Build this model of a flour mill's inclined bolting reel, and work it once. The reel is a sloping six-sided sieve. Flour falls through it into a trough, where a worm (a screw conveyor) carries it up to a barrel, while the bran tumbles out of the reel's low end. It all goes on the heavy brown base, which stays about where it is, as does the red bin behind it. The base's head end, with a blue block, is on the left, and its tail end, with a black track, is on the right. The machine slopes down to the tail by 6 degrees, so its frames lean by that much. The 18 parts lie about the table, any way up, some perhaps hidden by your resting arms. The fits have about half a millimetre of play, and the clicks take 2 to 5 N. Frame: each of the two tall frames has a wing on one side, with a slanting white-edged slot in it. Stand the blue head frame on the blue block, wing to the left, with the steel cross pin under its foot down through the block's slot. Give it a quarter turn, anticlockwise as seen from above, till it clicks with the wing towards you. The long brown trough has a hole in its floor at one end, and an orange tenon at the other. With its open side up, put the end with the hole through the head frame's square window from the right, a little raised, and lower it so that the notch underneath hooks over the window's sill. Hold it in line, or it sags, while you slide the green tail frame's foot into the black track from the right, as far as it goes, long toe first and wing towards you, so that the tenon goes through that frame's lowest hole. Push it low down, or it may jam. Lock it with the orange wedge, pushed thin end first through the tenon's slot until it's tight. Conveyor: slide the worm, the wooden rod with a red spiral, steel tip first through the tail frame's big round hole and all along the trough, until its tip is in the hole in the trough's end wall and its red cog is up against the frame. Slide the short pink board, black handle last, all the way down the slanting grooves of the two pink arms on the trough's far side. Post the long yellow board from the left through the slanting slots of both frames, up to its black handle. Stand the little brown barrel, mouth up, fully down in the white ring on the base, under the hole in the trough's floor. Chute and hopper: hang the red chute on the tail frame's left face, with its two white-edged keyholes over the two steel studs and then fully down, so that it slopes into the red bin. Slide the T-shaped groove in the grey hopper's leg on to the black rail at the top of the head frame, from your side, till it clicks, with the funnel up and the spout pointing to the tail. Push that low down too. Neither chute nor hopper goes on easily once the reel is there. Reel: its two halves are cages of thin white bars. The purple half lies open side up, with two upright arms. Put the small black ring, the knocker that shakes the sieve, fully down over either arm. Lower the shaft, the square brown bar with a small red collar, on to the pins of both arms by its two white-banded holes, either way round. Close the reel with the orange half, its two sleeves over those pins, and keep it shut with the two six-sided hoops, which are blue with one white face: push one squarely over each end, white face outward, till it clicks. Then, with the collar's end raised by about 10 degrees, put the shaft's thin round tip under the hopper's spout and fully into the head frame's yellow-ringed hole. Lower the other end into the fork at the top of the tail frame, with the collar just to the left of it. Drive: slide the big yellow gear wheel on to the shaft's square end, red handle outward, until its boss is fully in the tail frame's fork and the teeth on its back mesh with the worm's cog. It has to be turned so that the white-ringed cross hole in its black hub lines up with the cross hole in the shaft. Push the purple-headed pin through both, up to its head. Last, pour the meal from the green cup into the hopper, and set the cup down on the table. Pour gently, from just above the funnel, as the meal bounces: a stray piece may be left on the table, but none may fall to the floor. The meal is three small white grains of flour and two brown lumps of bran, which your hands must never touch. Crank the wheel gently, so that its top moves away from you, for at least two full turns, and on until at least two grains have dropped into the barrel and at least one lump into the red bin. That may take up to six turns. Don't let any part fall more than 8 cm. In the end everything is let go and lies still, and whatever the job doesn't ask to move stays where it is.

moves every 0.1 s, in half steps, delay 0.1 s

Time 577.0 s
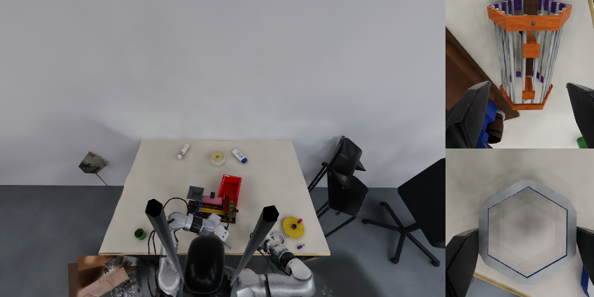C549 R548758318479586546590500543072e567684268 L483746323482598506449496414066e454683313

L510496493502498498516
L512496491502498498509
L513496489
L513496489502498498500
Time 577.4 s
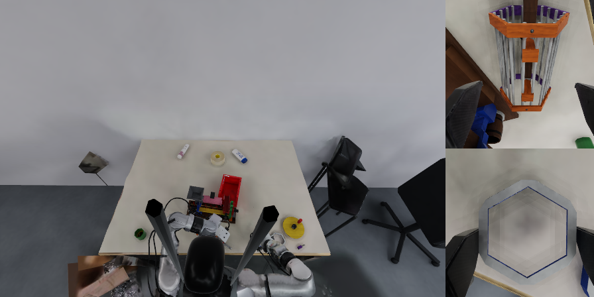C549 R548758318479586546590500543072e567684268 L484746321483598507449497414081e455683313

L510496491
L504496496
hold
hold
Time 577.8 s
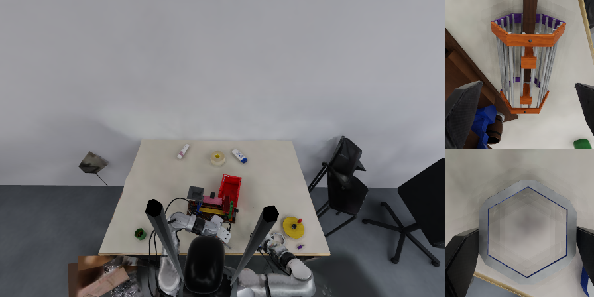C549 R548758318479586546590500543072e567684268 L486745320483598507450498413081e456684314

hold
L496520500
L494540502
L490554503
L490554509502500500500
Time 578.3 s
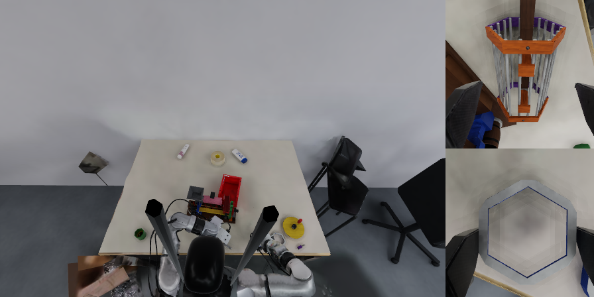C549 R548758318479586546590500543072e567684268 L485750319484598506450497413081e455687314

L491548512
L493544510
L494536508
L496530506
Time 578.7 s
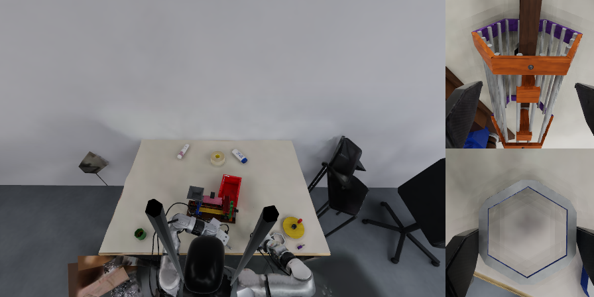C549 R548758318479586546590500543072e567684268 L484758321484599506451497413081e455692315

L496518504
L498510504
L498506502502500500460
L498504502502500500460
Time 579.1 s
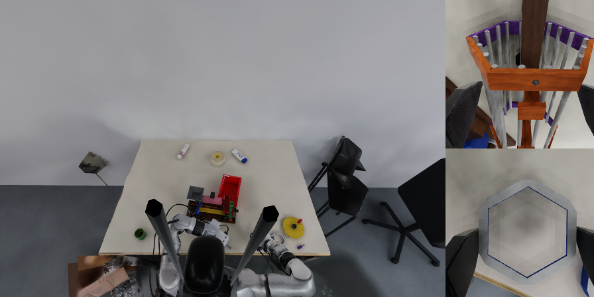C549 R548758318479586546590500543072e567684268 L483760321484598507451498413068e455694315

L498504500500502500460
L498504500500502500460
L498504502500500500460
L498504502502500500460
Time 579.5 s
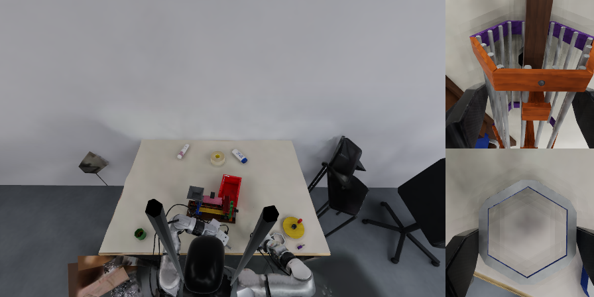C549 R548758318479586546590500543072e567684268 L483760321484598507450498413067e455694315

L498494500
L498484500
L498470500
L500458500
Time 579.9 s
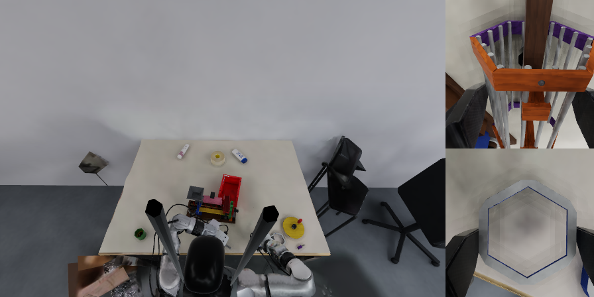C549 R548758318479586546590500543072e567684268 L483758322484598509450500413067e454693315

L502468498
L500484496
L500494496
L502494498
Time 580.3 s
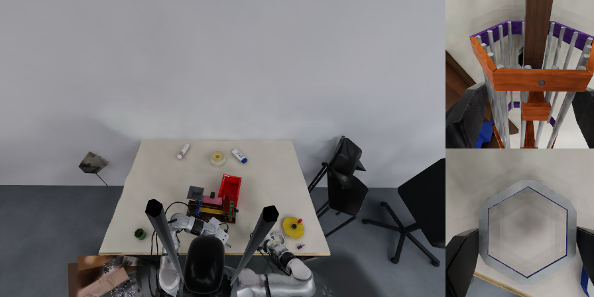C549 R548758318479586546590500543072e567684268 L483755322485598509450500413067e454690315

L502494498
L502494498
L502496498
hold
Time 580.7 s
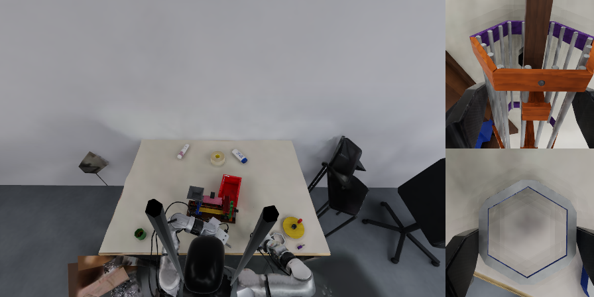C549 R548758318479586546590500543072e567684268 L483754322485598509450500413067e454690315

hold
hold
L502496502490512495490
L506492502482524491490
L508490502475534487490
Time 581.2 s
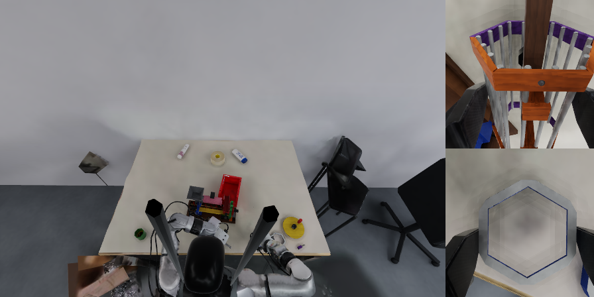C549 R548758318479586546590500543072e567684268 L483753321487599503446496416067e452689314

L510490503477538485490
L506490502481540485490
L504490502487544485490
L500492498491544484490
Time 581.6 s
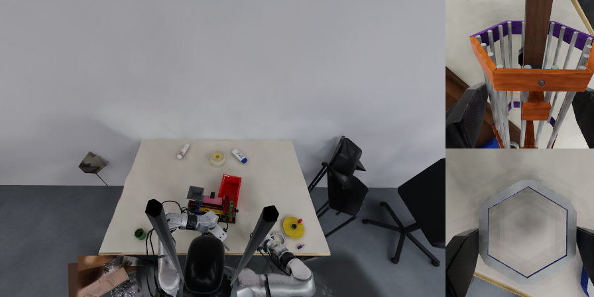C549 R548758318479586546590500543072e567684268 L485751321496600492429492430067e446687313

L498494496493544484490
L496494492495544484490
L496494492497546484490
L495494490499546482490
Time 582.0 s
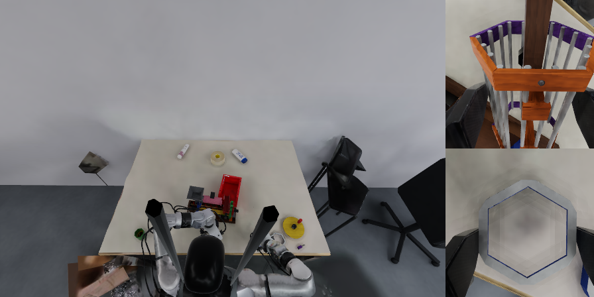C549 R548758318479586546590500543072e567684268 L484749321504599489413498450067e441687312

L495492490501546482490
R496494494495492514490 L496492492505544482490
R489486489489486527490 L495492490509544482490
R487478489488482533490 L495494490511544481490
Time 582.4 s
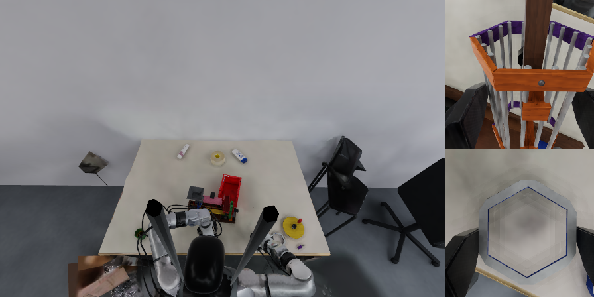C549 R547758317470586542588509546072e567684268 L483748320511599489404508473067e436687310

R481474489490480535490 L493494486511544481490
R474474491492478536490 L493494486513544483490e471512487
R470474494494478536490 L493494486515544483490e471512485
R460478498498478538490 L495492486517544483490
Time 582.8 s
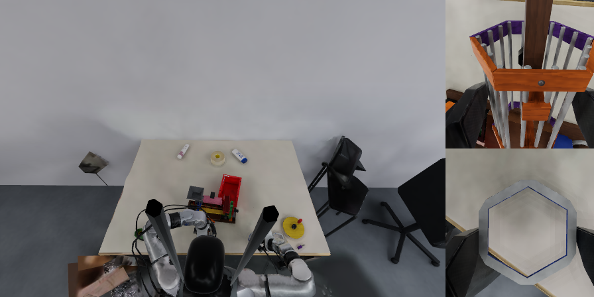C549 R542753315447578532578530555072e567684268 L481747318519598493402519498067e431688308

R452480498500478538490 L493492486517544485490
R440486501504478538490 L491494484517542487490
R434490503506482538490 L491496484519542487490
R426492506510484540490 L491496484519542489490
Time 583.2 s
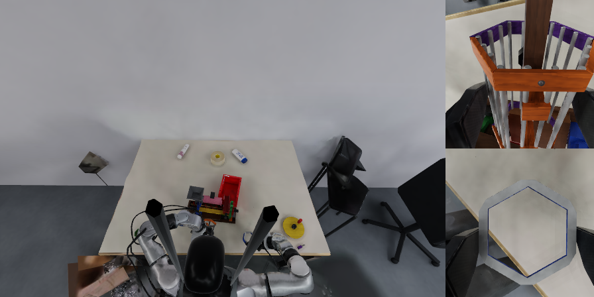C549 R532750315427564524560545566072e567687272 L479745317527596500406526524067e427688305

R424490508512486541490 L491496484522542491490
R424484508512488541490 L489496485522542491490
R428476508512490541490 L487496485522542493490
R436464505512492541490 L489496485520542495490
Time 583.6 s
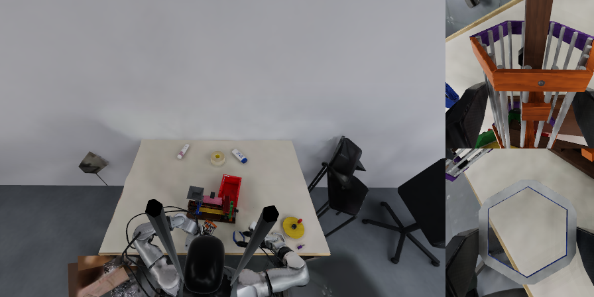C549 R518749315412542520542554573072e567693277 L478743316533594506417526549067e423687302

R440454505512492543490 L489498485520542495490
R446442505510490544490 L487498485522540495490e481512483
R450434503510488544490 L487498485522540497490
R458436500510486544490 L489496485522542499490
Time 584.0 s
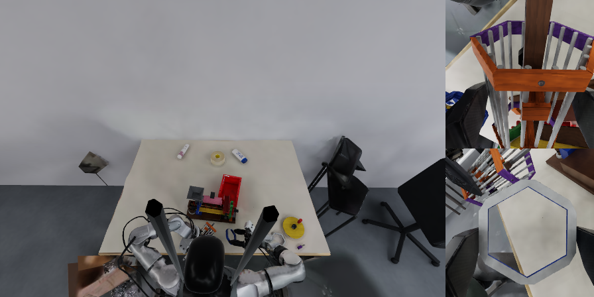C549 R509740316403518517524557578072e566698280 L476742313538592510432521570067e420688299

R460442498510484542490 L489496487522540501490
R474462499507488528490e496528504 L489500489514528501490
R474474503509488526490e492536506 L489502489512526501490
R472478503511486525490 L489502489512528501490
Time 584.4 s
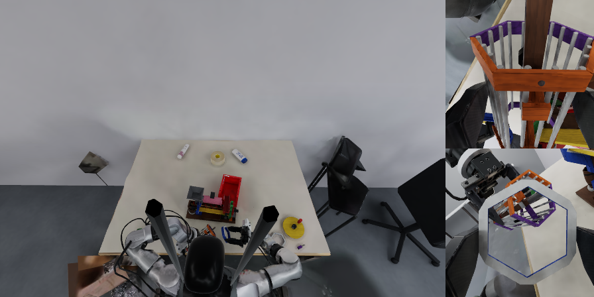C549 R503733316401497510507558581072e565703282 L475741312541591512448512584067e418688296

R470480504511486523490 L490502491512524501490
R480490501509490518490 L491504490510520501490
R480496501507492514490 L491504490506516502490
R482498499507492512490 L491506490504514504490
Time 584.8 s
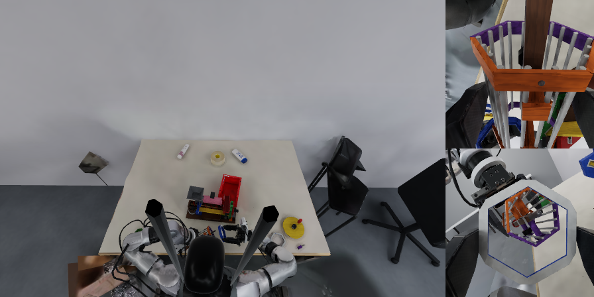C549 R498731316401485501493553585072e562708284 L474740311542590514459505591067e417688294

R482498499505492512490 L492506492504512504490
R482498499505492512490e486530503 L491506490502512502490
R482498499505494512490e486532501 L492504492504510502490
R486498499506494508490 L494506494502508502490
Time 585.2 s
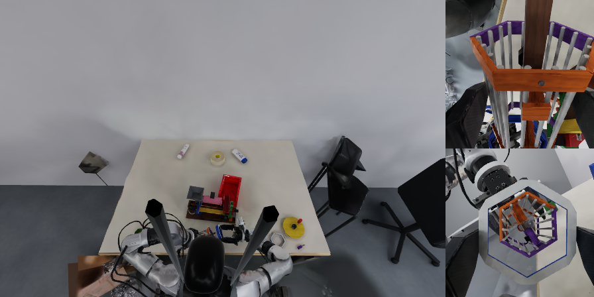C549 R495732316402479498487551585072e560712286 L473740310543589514466501594067e416688293

R492496500506496504490 L496506494
R496498498 L496508496
R496496498 L496508496
R496496498 L496508496
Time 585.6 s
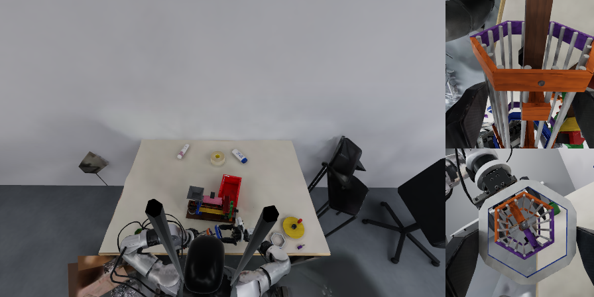C549 R495732316403478496485549586072e559714286 L473740310543589514468500595067e415687293

R496496498 L496504496
R496496498 L498504498
R498496500
R498496500
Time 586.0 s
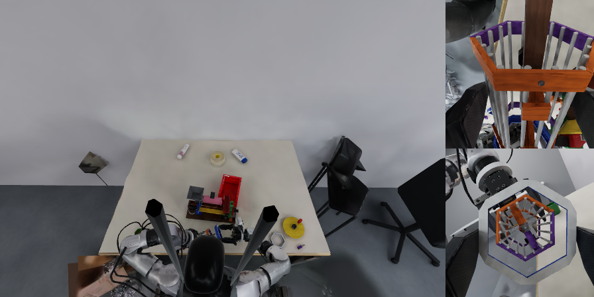C549 R494732316403477496485549586072e559714286 L472740309542590513468501595067e415688292

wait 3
R490500497500498500490
R484504495498496500490
R484506497
R486508497
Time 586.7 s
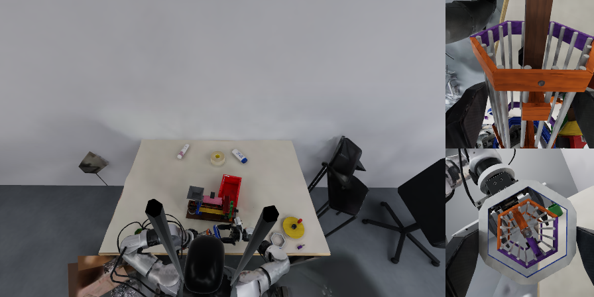C549 R492731315403476494483548586072e558715286 L472741309542590513468501595067e415688293

R488510497
R486510495
R484508493
R486508493498498498490
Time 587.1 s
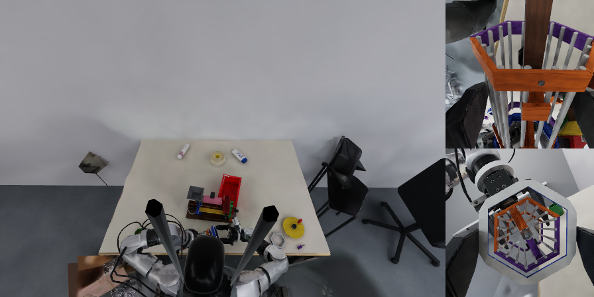C549 R490732315403476494483549586072e557716287 L472741309542590513468501595067e415688293

R492508494
R496506496
R498506498
R500506498
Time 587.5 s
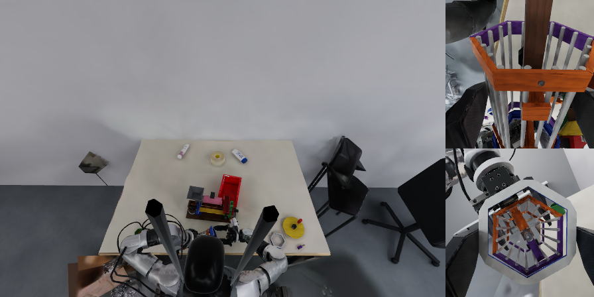C549 R488732315403477494483549585072e557716287 L472741309542590513468501595067e415688293

R500504498
R500504498
R500504498
hold
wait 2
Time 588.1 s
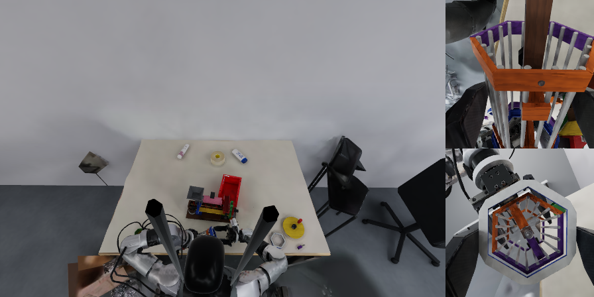C549 R488733314403477494483550585072e557716287 L472741309542590513468501595067e415688293

hold
R498502500500502498490
R496504498
R494504496
R494504496
R494504496
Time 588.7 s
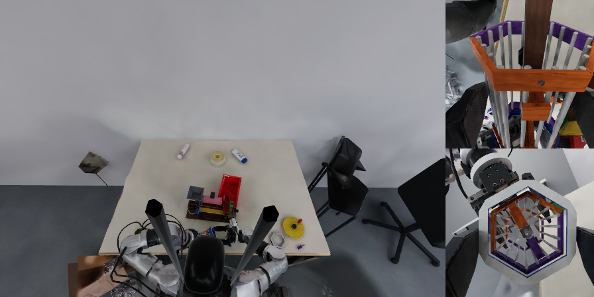C549 R488733314402479494484550585072e557717287 L472741309542590513468501595067e415688293

R492504496
R492504496
R494504496
R494504496
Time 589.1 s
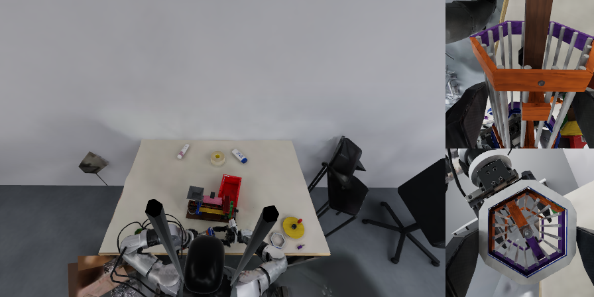C549 R487734314402479494484550585072e557717287 L472741309542590513468501595067e415688293

R494504496
R492504494
R492502494
R492502494
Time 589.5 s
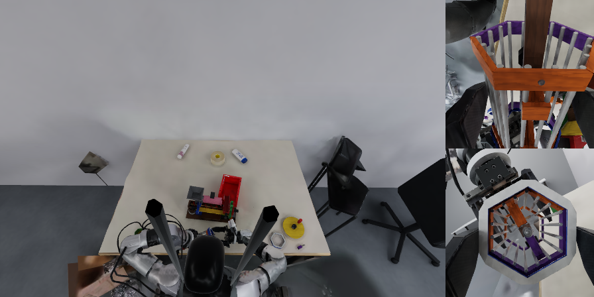C549 R486734313402479495484550585072e556718287 L472741309542590513468501595067e415688293

R490504495
R490504493
R490504493
R494502494
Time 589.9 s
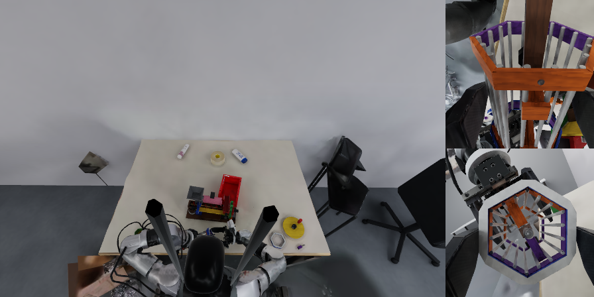C549 R485734313402479495485550586072e556718287 L472741309542590513468501595067e415688293

R494502494
R496502494
R496500494
R496500494
R498500494
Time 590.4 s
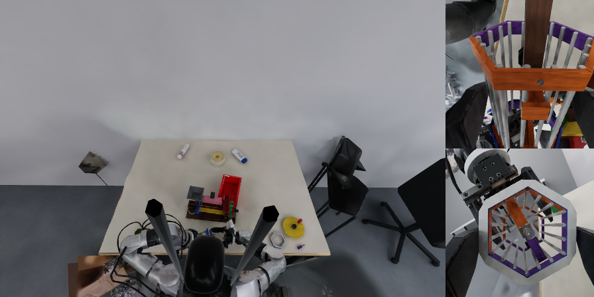C549 R484735313402479495485550586072e556718287 L472741309542590513468501595067e415688293

R498500496
R498500496
hold
hold
R500500500
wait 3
